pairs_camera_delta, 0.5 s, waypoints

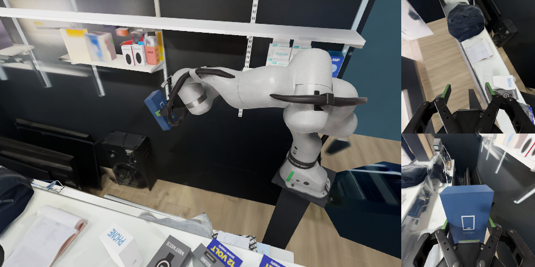R -191 -120 1058, -78 23 58, 33 -63 70, 89. L -429 260 348, -40 47 79, 59 -52 61, 91. Camera 814, 0 -78 -63

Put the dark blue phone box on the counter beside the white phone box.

R: position x=-123 y=+192 z=-146 rotation rx=-2.4 ry=-34.1 rz=-19.4 grip=-40 | L: grip=+1
